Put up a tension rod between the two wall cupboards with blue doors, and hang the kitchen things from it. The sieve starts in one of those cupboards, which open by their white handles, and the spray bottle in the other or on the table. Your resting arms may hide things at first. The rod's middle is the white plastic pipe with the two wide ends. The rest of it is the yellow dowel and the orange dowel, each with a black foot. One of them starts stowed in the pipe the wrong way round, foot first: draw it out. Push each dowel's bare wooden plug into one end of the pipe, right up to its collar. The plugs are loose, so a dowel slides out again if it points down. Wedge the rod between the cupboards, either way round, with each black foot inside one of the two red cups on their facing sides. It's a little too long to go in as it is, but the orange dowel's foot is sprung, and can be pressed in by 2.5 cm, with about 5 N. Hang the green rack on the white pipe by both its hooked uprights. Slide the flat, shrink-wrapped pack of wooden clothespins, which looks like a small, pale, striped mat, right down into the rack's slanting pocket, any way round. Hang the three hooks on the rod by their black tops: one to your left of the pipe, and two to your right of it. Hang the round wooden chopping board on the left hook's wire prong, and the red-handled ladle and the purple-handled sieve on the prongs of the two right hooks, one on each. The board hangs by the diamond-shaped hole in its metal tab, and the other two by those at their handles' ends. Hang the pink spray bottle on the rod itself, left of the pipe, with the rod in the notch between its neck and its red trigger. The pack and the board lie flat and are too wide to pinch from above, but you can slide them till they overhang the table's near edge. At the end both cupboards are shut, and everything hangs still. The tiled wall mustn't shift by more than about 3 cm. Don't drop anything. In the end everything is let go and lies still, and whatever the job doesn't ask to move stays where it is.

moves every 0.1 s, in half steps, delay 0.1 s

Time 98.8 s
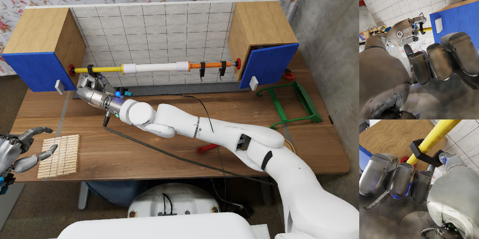C558 R426657389480492598597510521012e558645312 L406658327559547566481429568036e389644208

R498502498500500500520
hold
hold
hold
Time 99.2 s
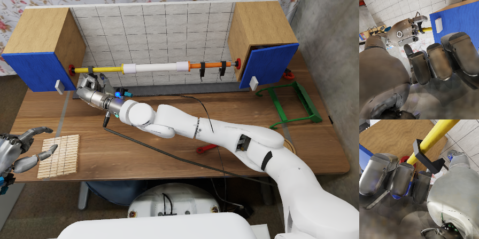C558 R426657389480492598597510521032e558645312 L406658327559547566481429568036e389644208

hold
hold
hold
hold
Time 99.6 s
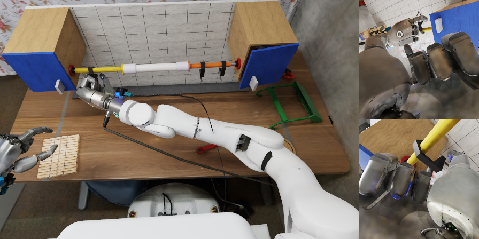C558 R426657389480492598597510521032e558645312 L406658327559547566481429568036e389643207

hold
R503500488 L499470510500492492500
R505502476 L497442518499484486500
R506502466 L503434516499484486500
R505504476 L506458508498490492500
R508504460 L505456512499488490500
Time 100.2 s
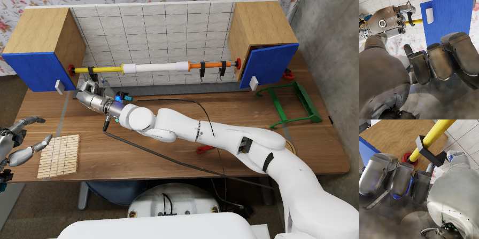C558 R427657385480492598597510521032e560646311 L405648331556543571468432566036e392642201

R515504441 L501442520499482484500
R513506433498498502500 L505440516499484484500
R533504446484502503500 L507444518499480482500
R554504459472506505500 L505446526497476480500
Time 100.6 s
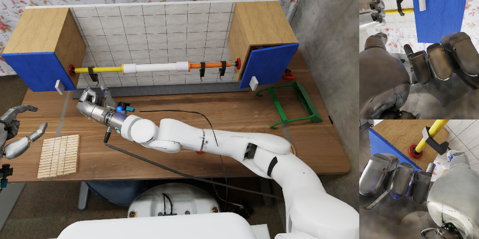C558 R430659375480495598597511520032e564648309 L404637335551537578453437561036e396641196

R543490476480504505500 L509462516499486486500
R547488486478506507500 L511468519499484484500
R561494489468508508500 L501470528497474478500
R573488492466510508500 L508470530499474474500
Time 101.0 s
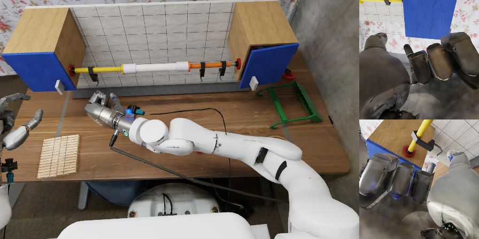C558 R440660369484514598598517514032e571650306 L403630340542533585436445553036e402643192

R574484494466510508500 L510472531499474474500
R574486494465510510500 L508482530499472472500e553554521
R576486496465510512500 L510486531501474472500e552560533
R578488494465510512500e559484481 L510498535501474472500
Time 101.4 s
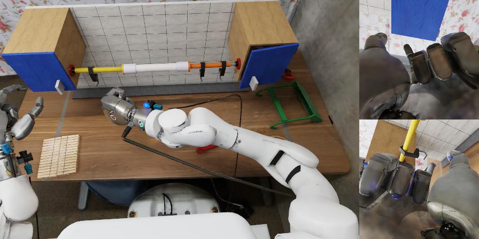C558 R455660365488543589596527500032e581650302 L402627347527528592415461536036e413653194

R580488496467510512500e563480479 L510506535499474472500
R550488505484506507500 L513504521501486482500
R550490503484506509500 L513512523501486482500
R561496487471506517500 L501530528499476478500
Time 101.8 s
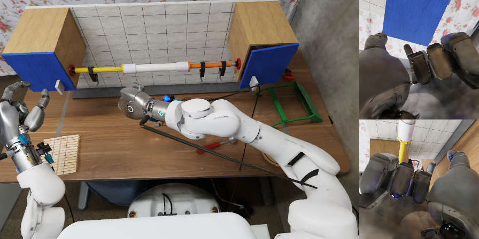C558 R466659363487559580594532491032e591647298 L401629352515525596406474522036e421663203

R550494501481506511500 L509522522499486482500
R548494502484506509500 L511534523499488484500
R549494490477506513500 L501548524499480482500
R554494501481508511500 L507552526497484482500
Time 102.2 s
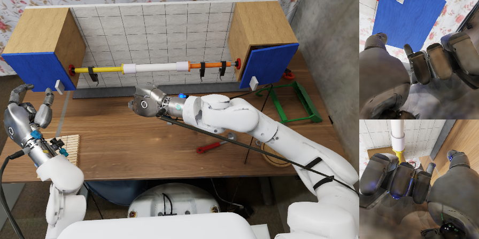C558 R477659361485570569590538481032e599645293 L401636356505524597401487508036e429669212

R540494500486504509500 L509540520499490488500
R532496498490504507500 L503534514501490490500
R528498501492504506500 L501532514498490492500
R522498497492502506500 L501526512498492494500
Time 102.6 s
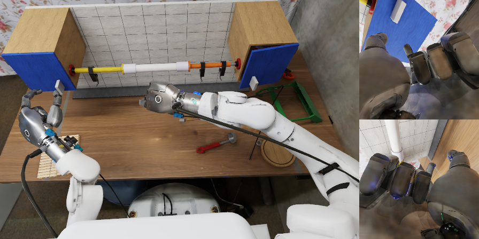C558 R482658361483575564588541476032e604643289 L402643359500525597400494501036e436672218

R518496499494502504500 L502518508498496494500
R516498501496502504500 L502518506498496496500
R514498501496502504500 L502516506500496496500
R514500501496502504500 L502516508500496496500
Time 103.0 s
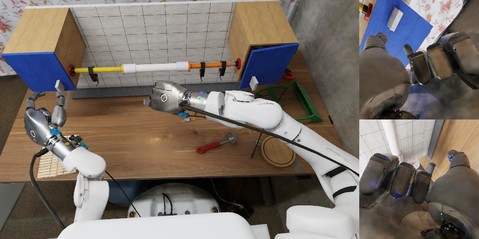C558 R486658360481578560586542473032e607641286 L402647360496526597400498497036e440673221

R514498501496502504500 L502514506500496496500
R510498501 L502510504
R506498502 L502506504
Le512500505
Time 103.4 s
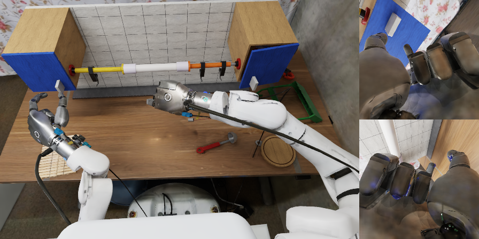C558 R487658360480579558586543471032e609641285 L402649361495526597400499495036e442674222

Le512500503
hold
hold
hold
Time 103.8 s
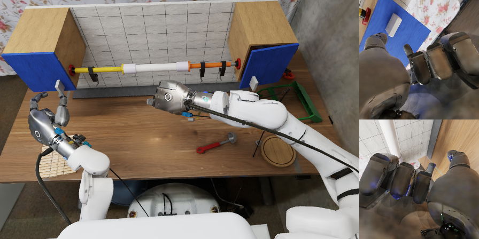C558 R488658360480579559585543471032e609641285 L402649362495525597400500495036e443674223

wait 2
L499508524
L500514548
L499512550
L500508542
L499506528
